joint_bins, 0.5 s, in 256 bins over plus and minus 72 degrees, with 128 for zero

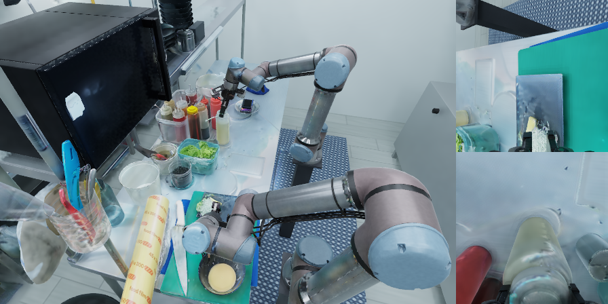R joints 71 -94 118 -127 -84 -23, 516 -360 213, 26 2 -96, -9 100 0, 59. L joints 88 -101 137 -130 -135 -6, 350 281 185, 3 -71 -70, -4 70 -71, 16. Camera 174 803 1023, 19 -71 -68, -97 -26 0

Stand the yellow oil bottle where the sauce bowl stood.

128 127 126 132 128 128 115 128 128 128 128 128 128 48
